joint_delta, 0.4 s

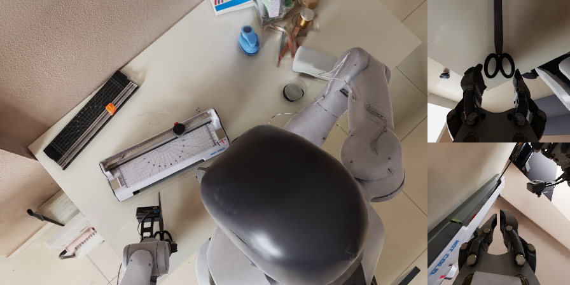R joints -29 -42 -34 -115 -171 0 42, 259 18 87, 52 83 -21, -41 46 79, 6. L joints 91 -28 -57 -137 46 17 -79, 183 234 48, 4 -5 -100, -60 -80 2, 60. Camera 138 69 1282, 14 -12 -98, -67 -74 0

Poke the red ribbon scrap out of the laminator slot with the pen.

R531487465499513503517499 L411466598496522511460460
